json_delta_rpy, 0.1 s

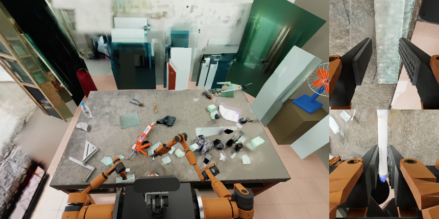R 466 46 171, 0 57 -82, 0 -82 -57, 10. L 353 292 50, 1 -1 -100, -99 -16 -1, 35. Camera -116 -14 1408, 67 -3 -74, -5 -100 0

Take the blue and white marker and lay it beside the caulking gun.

{"right": {"grip": 0.09}, "left": {"position": {"x": 19.1, "y": -12.2, "z": 8.5}, "rotation": {"roll": -2.1, "pitch": -0.1, "yaw": 6.4}, "grip": 0.50}}
